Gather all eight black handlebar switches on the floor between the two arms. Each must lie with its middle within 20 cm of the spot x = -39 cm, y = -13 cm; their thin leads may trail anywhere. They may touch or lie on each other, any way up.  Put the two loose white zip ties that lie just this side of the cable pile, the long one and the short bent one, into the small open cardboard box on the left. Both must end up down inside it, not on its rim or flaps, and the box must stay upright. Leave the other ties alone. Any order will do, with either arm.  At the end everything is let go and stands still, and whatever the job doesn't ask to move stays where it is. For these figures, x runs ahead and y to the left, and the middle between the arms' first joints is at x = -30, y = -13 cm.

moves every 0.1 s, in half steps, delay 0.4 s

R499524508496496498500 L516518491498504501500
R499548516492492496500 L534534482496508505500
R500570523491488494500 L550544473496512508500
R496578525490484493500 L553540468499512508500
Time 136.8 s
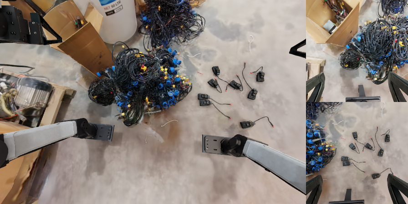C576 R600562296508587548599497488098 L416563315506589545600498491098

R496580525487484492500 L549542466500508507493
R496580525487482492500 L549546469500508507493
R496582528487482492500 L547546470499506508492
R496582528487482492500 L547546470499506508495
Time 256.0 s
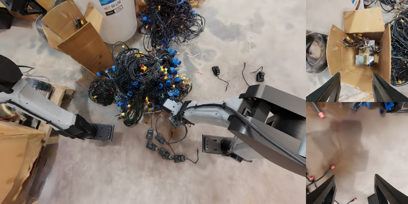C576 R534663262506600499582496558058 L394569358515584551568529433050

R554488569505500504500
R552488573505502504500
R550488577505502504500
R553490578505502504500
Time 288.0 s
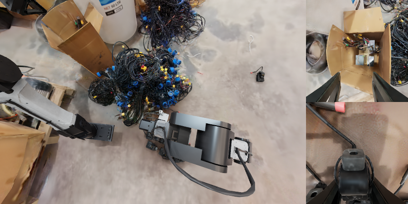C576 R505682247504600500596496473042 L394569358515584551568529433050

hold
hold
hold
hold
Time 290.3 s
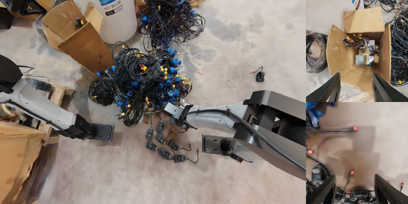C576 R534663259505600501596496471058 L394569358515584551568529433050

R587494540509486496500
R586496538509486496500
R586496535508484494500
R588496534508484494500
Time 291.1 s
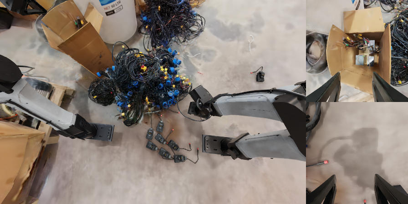C576 R559662273505600506596497471058 L394569358515584551568529433050

R579496533506484495500
R579496536506484495500
R575496541506484498500
R575498544506484498500
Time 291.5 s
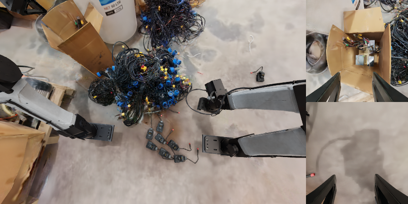C576 R574662280506599509596497471058 L394569358515584551568529433050

R574500542506484498505
R573500541504484499505
R573500541504486499500
R573500541506486501500
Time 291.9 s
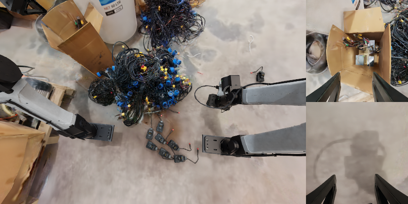C576 R587662285508599511596495473058 L394569358515584551568529433050

R572500536506486501500
R572500533504486502500
R569500533504488502500
R571502535504488502500
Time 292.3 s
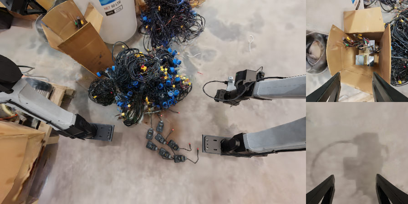C576 R599662292509599514597495474062 L394569358515584551568529433050

R569502533504488502500
R572502533504490502500
R572500533504490502500
R572500533504490502500
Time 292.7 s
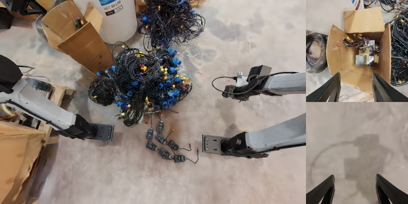C576 R613662299510598517597495476062 L394569358515584551568529433050

R571502535504490502500
R571502535506490501500
R572502533506492501500
R574502532504492502500
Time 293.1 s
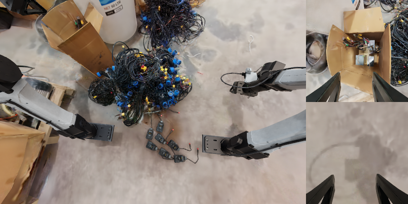C576 R626662305510598519597494478062 L394569358515584551568529433050

R575504534504492502500
R575504534506492501500
R574504532506492501500
R574504532507494502500
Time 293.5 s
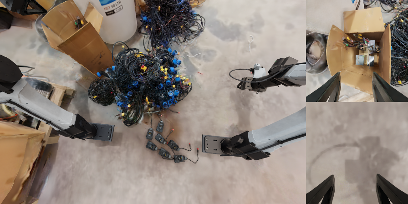C576 R637662311510597520598494479062 L394569358515584551568529433050

R574506532507494502500
R574508532507494502500
R574512532506492501500
R574516532506492501500
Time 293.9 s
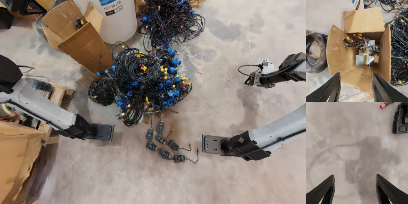C576 R649662317511597522598493481062 L394569358515584551568529433050

R573522531506494501500
R570522527507494502500
R549518516505494504500
R541516512505494504500
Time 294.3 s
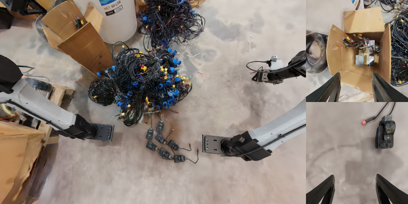C576 R662663324512596524598493482062 L394569358515584551568529433050

R537514513504496502500
R538516514504496502500
R532516509504496502500
R523514500
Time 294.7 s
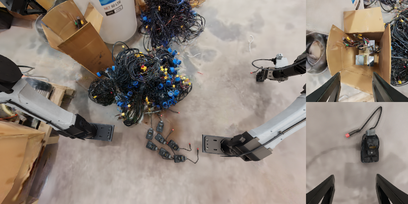C576 R673666329512596526598493483062 L394569358515584551568529433050

R519512498
R519512498
R520512500
R519514498
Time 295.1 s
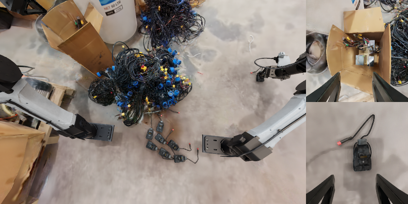C576 R677667332512595527598492483062 L394569358515584551568529433050

R520514497
R519512498
R514512495
R508510494
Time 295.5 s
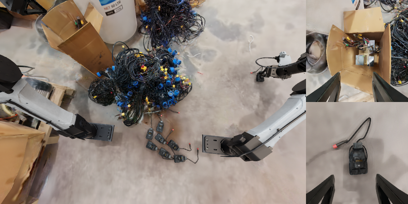C576 R680668333512595527598492484062 L394569358515584551568529433050

R504510492504498505500
R504510492
R506510491
R506510491
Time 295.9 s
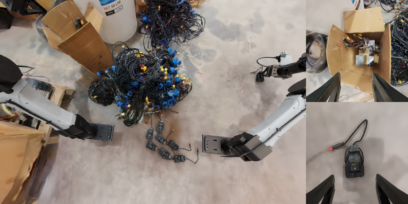C576 R682668334513595528598492484062 L394569358515584551568529433050

R504508492
R502504496
hold
hold
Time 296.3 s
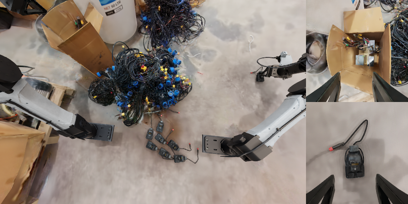C576 R682669334512595528598493484062 L394569358515584551568529433050

hold
hold
hold
R498522504502498499500
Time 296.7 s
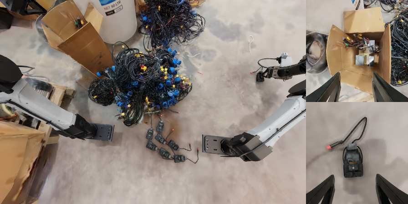C576 R683670333510595529599494484062 L394569358515584551568529433050

R498540507502496499500
R496542505
R495542504
R503530508
R507522510505498496500
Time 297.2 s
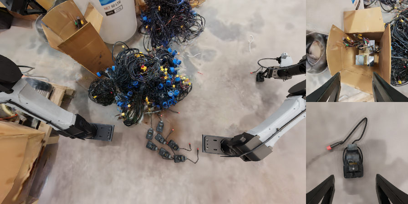C576 R683671333510595530599494485062 L394569358515584551568529433050

R507520510505498496500
R503514508
R502514506
R505512506
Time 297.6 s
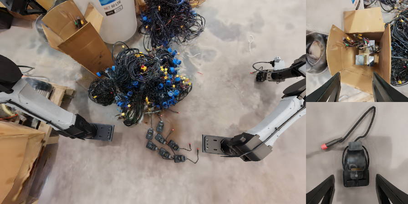C576 R682679333509595529599495486062 L394569358515584551568529433050

R505512506
R504516505
R504512505
R504508505
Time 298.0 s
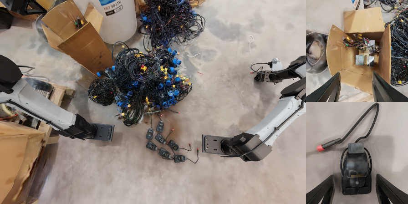C576 R682681333509595530599495486062 L394569358515584551568529433050

R502508503
R501508502
R501508502
R500508500
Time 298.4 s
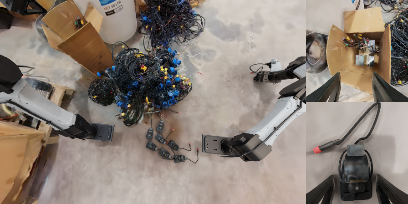C576 R682683333509595530599495486062 L394569358515584551568529433050

R500508500
R498508497499500498460
R498508497497502500460
R497508492496502501460
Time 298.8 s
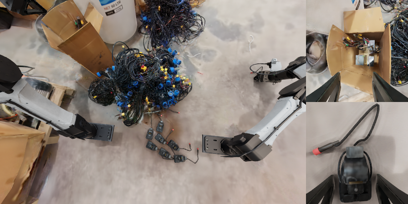C576 R683683334510595531599494487062 L394569358515584551568529433050

R496508491496502501460
R496508491496502501460
R496508491
R496508491
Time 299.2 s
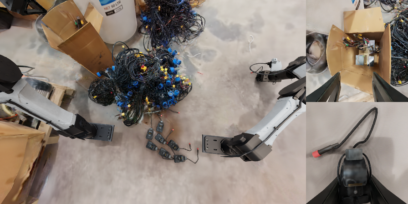C576 R683683335511594533599494487041 L394569358515584551568529433050

R496508491
R496508491
R496508491
R496508491
R496508491
R496508491
R493480490
R493452490
R471414482496498501490
R458376477497496500490
R444346479501492494490
R474358505506494488490
R467358510509492486490
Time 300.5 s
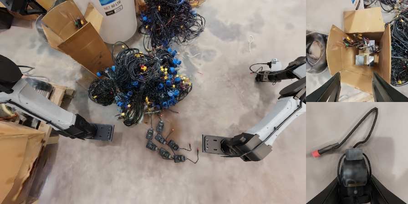C576 R681683333509595531599495487041 L394569358515584551568529433050

R453382497507490490490
R437394482502490493490
R438406487506488491490
R435416486507488490490
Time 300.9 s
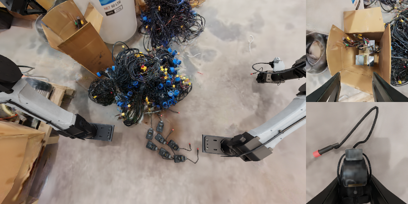C576 R673670327505596528599498489041 L394569358515584551568529433050

R430430483506488491490
R426442478504488492490
R426448478504488492490
R426450478505488494490
